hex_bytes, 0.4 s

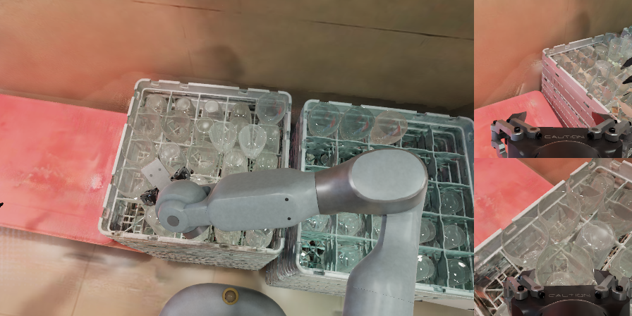R -199 851 267, -32 84 43, 80 0 60, 87. L -560 723 206, 52 59 62, 79 -5 -62, 101. Camera 1667, 0 93 37, 100 0 0

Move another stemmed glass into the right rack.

90080C67C7FD80580247A800800800800800800000
